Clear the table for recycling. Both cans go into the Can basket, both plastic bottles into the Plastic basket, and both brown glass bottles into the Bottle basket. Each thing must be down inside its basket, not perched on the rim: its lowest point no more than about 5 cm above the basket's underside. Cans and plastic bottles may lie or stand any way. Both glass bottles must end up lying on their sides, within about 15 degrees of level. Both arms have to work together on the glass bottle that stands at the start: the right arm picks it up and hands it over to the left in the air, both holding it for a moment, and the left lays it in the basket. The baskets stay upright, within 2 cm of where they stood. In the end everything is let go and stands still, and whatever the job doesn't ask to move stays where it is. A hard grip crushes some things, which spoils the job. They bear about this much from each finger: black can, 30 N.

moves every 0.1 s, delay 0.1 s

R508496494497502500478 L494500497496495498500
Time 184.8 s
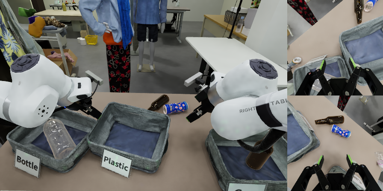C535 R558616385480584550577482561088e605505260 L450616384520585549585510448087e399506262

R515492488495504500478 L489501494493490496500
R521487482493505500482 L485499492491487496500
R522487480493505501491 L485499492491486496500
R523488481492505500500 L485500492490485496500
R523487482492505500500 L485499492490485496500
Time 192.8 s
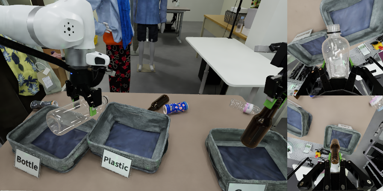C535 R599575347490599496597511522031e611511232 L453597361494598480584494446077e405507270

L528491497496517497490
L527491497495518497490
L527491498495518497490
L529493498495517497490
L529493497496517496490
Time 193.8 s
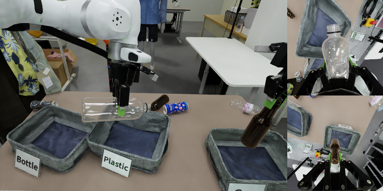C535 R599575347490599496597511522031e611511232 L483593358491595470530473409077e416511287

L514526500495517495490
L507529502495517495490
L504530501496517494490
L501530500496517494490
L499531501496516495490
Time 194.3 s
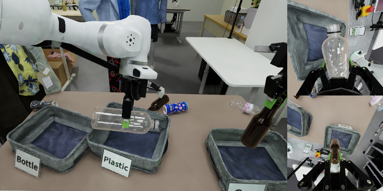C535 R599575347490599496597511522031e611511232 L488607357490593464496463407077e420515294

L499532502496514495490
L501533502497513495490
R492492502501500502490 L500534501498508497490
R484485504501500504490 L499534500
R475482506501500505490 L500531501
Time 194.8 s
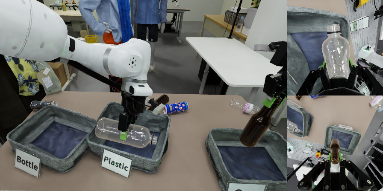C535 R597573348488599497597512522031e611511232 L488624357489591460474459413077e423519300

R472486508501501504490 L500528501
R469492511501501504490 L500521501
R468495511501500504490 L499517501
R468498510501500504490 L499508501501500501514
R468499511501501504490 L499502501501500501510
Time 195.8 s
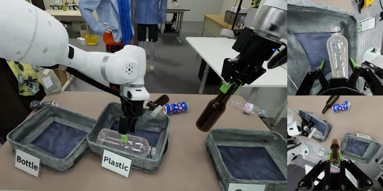C535 R565568356473596501594526521031e610508239 L489628361499593463473464411087e421519300

R468504511502500505490 L500480506503495484500
R468505510501500505490 L502479506503496484500
R468506511502501504490 L501480506502496484500
R468505510502501504490 L501479507502495484500
R467505511502500504490 L501479507502495484500
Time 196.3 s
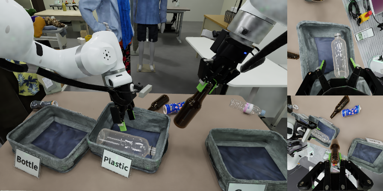C535 R548570361465594504592533522031e609507245 L490615365529590468472477407087e413512290

R469505511501500505490 L500478506502496484500
R468505512501501504490 L500478506502496485500
R468505511501501504490 L500477507502495483500
R468505510501500504490 L500475508502495481500
R472505509501500504490 L499477507501495482500
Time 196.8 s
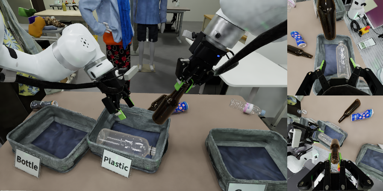C535 R531572365458591506589540522031e607506251 L491602369558578476475489404087e409509283

R477504509501501504490 L499479506501496485500
R482502506501501503490 L500483504501497488500
R484502506 L500486504501497490500
R487502505501500501490 L499490503500498492500
R488502505501500502490 L499491502500499493500
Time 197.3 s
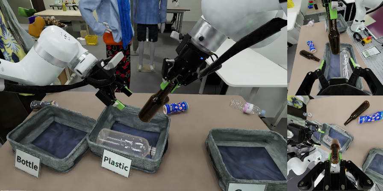C535 R521574368454588508587544522031e605505256 L491592373576562482480496402087e406508278

R492502504 L499493502500499494500
R493502504 L499494502500498495500
R493502504501500501490 L499495501500499495500
R492502504 L499494501500499495500
R493502503 L499494502500499496500
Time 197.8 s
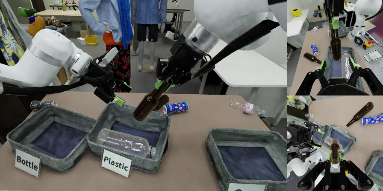C535 R517574369452587509586545523031e604505259 L490588374583554484481499402087e406508278

R493502504500500501490 L499494501500499496500
R495501504 L500497500
R498501502
L499502499
hold
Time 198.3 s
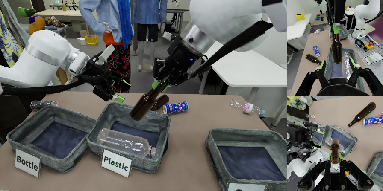C535 R515575370451587509586546522031e603505260 L490586374585550484482500402087e405508278

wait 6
L507504499
L514507498
L521510497
L521511498
L517509499
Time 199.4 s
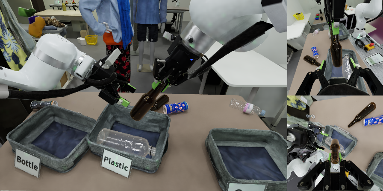C535 R515575370451587509586546523031e603505260 L496589373585550484482499402087e406508279

L514508499
L511506499
L510505500
L509504500
L508503500
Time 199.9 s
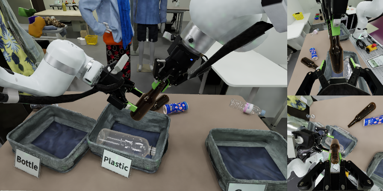C535 R515575370451587509586546523031e603505260 L502593372585550484482499402087e408509281

L507503500
L507504501
L507504501
L508504501
L506502501500500500460
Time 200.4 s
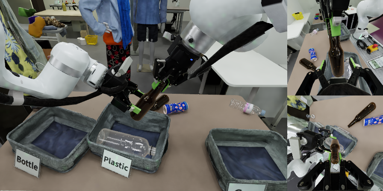C535 R515575370451587509586546523031e603505260 L505595371585550484482499402087e409509282

L504501501500500500460
L502500501500500499460
L501500501500500499460
L501500501500500500460
L501500501500500500460
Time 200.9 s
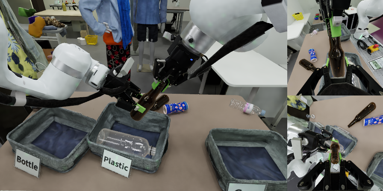C535 R515575370451587509586546523031e603505260 L506595371585550484482500402055e409509283

L501500501500500500460
L501500500500500500460
L501500500500500500460
hold
R500500500500500500529
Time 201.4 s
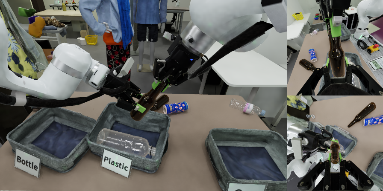C535 R515575370451587509586546523031e603505260 L506595371585550484482500402054e409509283

R500500500500500500529
R506489499500501500529
R513480498499501500521
R522478502496506498511
R527485509493511496500
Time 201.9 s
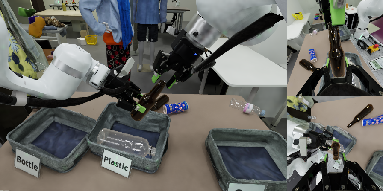C535 R518569370451587509586547520058e604505259 L507595371585550484482500402054e409509283

R523503519492513495500 L491492501501499503490
R519515523491513495500 L482485502503499505490
R515525525492513495523 L472483502505500508490
R513525523493513495523 L468490501505500508490
R511524521493514495520 L467499503505500509490
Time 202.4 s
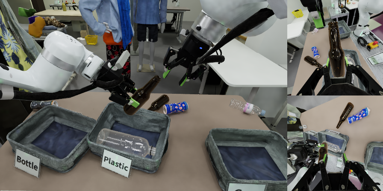C535 R528574380460591507591541492067e602505265 L499590373581557488483504402054e407508277

R510526522493515495511 L466502503505500508490
R509527524494514495500 L467506502504500509490
R510527523494514495500 L466509502504500508490
R510526522494515495500 L467511502505500509490
R511526523495515494500 L468512503505500508490
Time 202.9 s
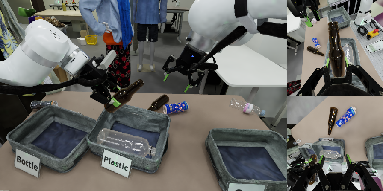C535 R533587390469595505588531463083e599507277 L481592375571570493482509402054e404507270

R510527522495514494500 L469513502505500509490
R509526522495514494500 L469514503505500508490
R510526523495515495500 L468514503505500509490
R511526523496515495500 L468514502505500508490
R511527522496515494500 L468514503505500509490
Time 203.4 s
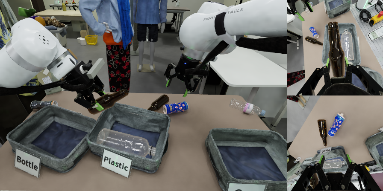C535 R539601402479598503576519437083e596511291 L465599376560580500480515403054e403506266

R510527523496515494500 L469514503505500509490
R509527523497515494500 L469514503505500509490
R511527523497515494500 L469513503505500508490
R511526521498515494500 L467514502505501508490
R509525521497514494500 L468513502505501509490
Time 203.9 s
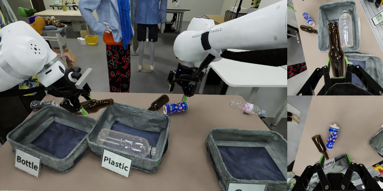C535 R544615413489599502556508417083e593517303 L449606378547588507477520405054e402506263

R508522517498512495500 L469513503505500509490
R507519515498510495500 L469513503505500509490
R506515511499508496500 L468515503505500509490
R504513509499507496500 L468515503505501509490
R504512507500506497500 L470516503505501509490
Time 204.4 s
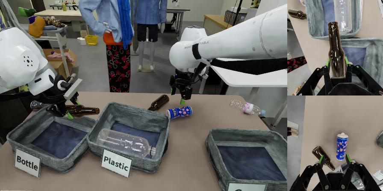C535 R547625420496600500539502408083e590524312 L432613380533593514473524407054e402506262

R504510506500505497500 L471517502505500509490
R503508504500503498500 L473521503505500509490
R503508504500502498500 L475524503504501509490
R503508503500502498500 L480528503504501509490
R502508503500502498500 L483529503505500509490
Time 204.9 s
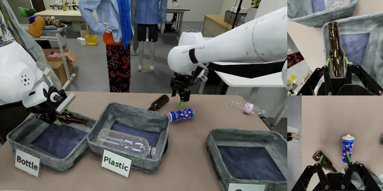C535 R548629422499600500532500405083e589527315 L418624381518596521469526409054e402506264

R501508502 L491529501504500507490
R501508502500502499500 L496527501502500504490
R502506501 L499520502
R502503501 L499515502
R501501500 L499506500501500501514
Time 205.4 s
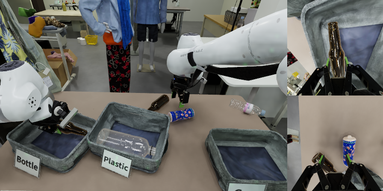C535 R548632423500600500530500405083e588528316 L415637382510596525467527410054e403507272

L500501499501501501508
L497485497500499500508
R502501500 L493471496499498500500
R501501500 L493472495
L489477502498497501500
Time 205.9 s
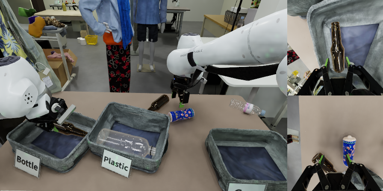C535 R548632423500600500530500404083e588528316 L413630381510596526468527409062e403506268

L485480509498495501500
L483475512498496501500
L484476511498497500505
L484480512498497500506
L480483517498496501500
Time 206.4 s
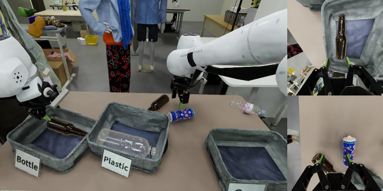C535 R549632423500600500530500405082e588528316 L406618386508597524475525406066e402506264

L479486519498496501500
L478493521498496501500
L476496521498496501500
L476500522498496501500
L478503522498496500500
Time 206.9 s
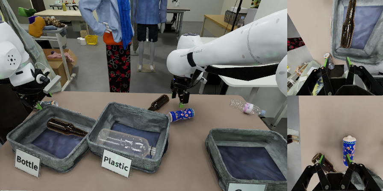C535 R548632423500600500530500405082e588528316 L394612396505598521483522404068e400507272

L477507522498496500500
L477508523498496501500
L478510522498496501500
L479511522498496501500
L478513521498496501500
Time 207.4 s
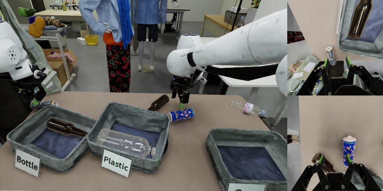C535 R548632423500600500530500405082e588528316 L382616407503598519491519402068e397510285

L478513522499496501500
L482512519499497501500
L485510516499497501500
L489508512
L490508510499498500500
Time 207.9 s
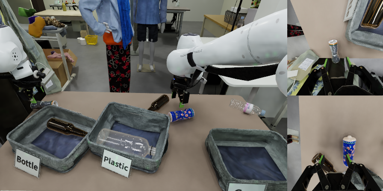C535 R548632423500600500530500405082e588528316 L373622417501599517498517401068e394514297

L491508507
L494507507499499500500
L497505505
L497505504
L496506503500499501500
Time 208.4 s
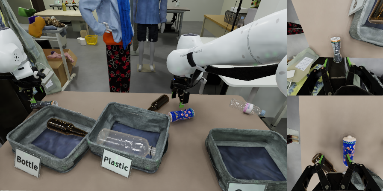C535 R548632423500600500530500405082e588528316 L369625420501599516500516401068e392517302

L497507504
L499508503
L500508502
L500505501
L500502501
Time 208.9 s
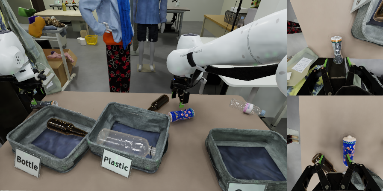C535 R548632423500600500530500405082e588528316 L368628421500599516501516401068e392518304

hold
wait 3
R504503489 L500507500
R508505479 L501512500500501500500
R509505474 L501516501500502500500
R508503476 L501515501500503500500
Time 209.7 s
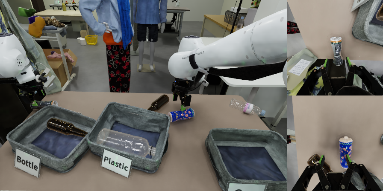C535 R550633418500600499530499404082e589525313 L368632422500599516500516401068e391519305

R506505482 L501512502
R505506485 L501511502
R503507490 L501509501
R503508492 L500507501
R502508495 L500506501
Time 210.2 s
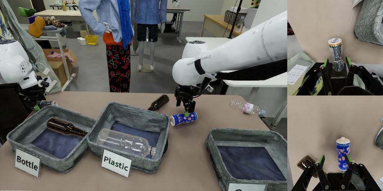C535 R553636410501600500530500405083e591521308 L369637422500599515498515401068e391521308

R501510496 L501507501
R501512497 L501508502
R501514498 L501507502
R500516498 L500503501
R500519498
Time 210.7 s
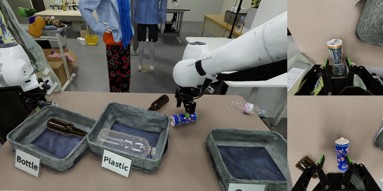C535 R553636410500600500530500405083e591520307 L369641423500599515498515401068e391522310

R500519498
R500519498
R500518498
R500518499
R500518499
R500518499
R500518499
R500517499
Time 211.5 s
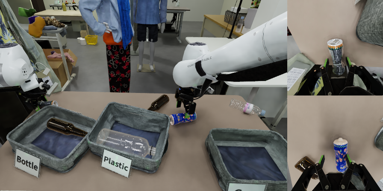C535 R554639409501600500530499405083e591520307 L369641423500599516498516401068e390522310

hold
R501494498
R501502498
R500505500
hold
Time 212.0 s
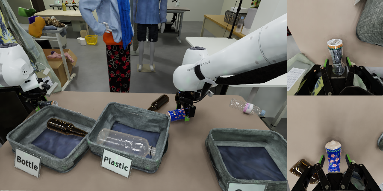C535 R554641409500600500530500405082e590521308 L369641423500599516498516401068e390522310

hold
hold
hold
hold
hold
R498500501 L500501500500500500464
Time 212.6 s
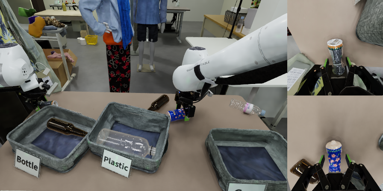C535 R553641409500600500530500405082e590521309 L369641423500599516498516401068e390522310

R496500502 L500501500500500500464
R496501502500501500460 L500501501500500500467
R498503502500501500460 L500501501500500500477
R500503501500500500460 L500501501500500500480
R500502502500500500460 L500501501500500500490
